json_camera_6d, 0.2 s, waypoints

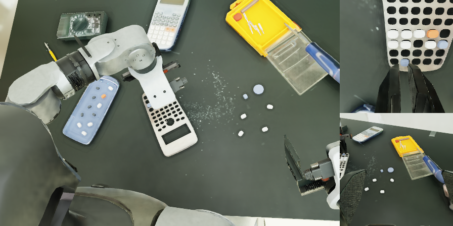R 212 27 525, -20 -75 63, 93 -34 -11, 82. L -22 -56 779, 24 33 91, -89 45 7, 8. Camera 702, -25 -33 -91
{"right": {"position": [0.212, 0.027, 0.525], "rotation": [-0.300, -0.562, -0.771, 0.933, -0.340, -0.115], "gripper": 0.082}, "left": {"position": [-0.022, -0.056, 0.779], "rotation": [0.392, 0.826, -0.405, -0.888, 0.454, 0.067], "gripper": 0.008}}

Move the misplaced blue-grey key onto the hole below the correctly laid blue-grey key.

{"right": {"position": [0.212, 0.027, 0.525], "rotation": [-0.300, -0.562, -0.771, 0.933, -0.340, -0.115], "gripper": 0.082}, "left": {"position": [-0.025, -0.058, 0.771], "rotation": [0.394, 0.824, -0.407, -0.887, 0.456, 0.066], "gripper": 0.002}}
